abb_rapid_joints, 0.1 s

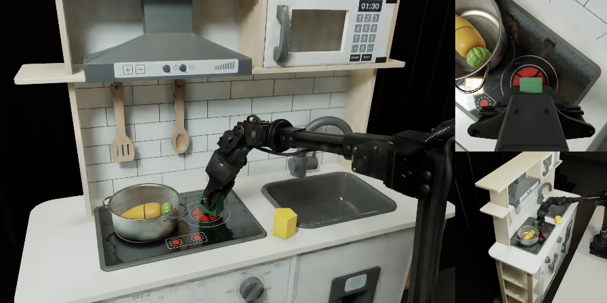R joints 11 8 5 10 56 -28, 374 94 97, 34 23 -91, 57 -82 0, 26. Camera -185 330 451, 83 -39 -39, -41 -91 3
MoveAbsJ [10.9,7.9,4.6,10.2,55.7,-27.8], vmax, fine, tool0;
g_MoveTo 26.2;

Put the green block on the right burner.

MoveAbsJ [11.3,9.8,4.1,10.5,54.1,-28.5], vmax, fine, tool0;
g_MoveTo 0.0;
